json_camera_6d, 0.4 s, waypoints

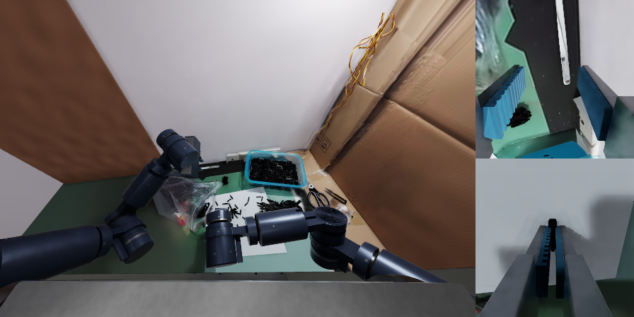R -73 337 613, -9 62 78, 0 78 -62, 4. L -179 33 736, 8 29 95, 0 -96 29, 39. Base. Head 0 52. Camera 703, 0 -62 -78
{"right": {"position": [-0.073, 0.337, 0.613], "rotation": [0.996, 0.055, 0.066, -0.002, 0.782, -0.624], "gripper": 0.004}, "left": {"position": [-0.179, 0.033, 0.736], "rotation": [-0.996, 0.024, 0.081, 0.001, -0.956, 0.293], "gripper": 0.039}, "base": [0.000, 0.000, 0.000], "head": [0.000, 0.899]}

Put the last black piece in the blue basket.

{"right": {"position": [-0.041, 0.283, 0.599], "rotation": [0.996, 0.070, 0.058, -0.022, 0.801, -0.599], "gripper": 0.000}, "left": {"position": [-0.179, 0.033, 0.737], "rotation": [-0.996, 0.025, 0.080, 0.000, -0.956, 0.293], "gripper": 0.040}, "base": [0.000, 0.000, 0.000], "head": [0.000, 0.897]}
